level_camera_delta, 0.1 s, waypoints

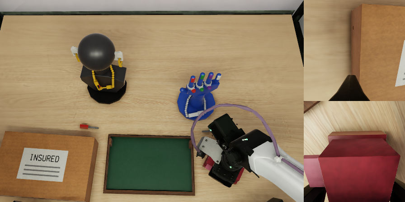R 219 844 156, 0 100 1, 52 0 86, 69. L -460 762 171, 24 97 12, 97 -23 -7, 0. Camera 871, 1 92 40, 100 -1 0

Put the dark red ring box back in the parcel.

R500504499498500500501 L500500500499500500500
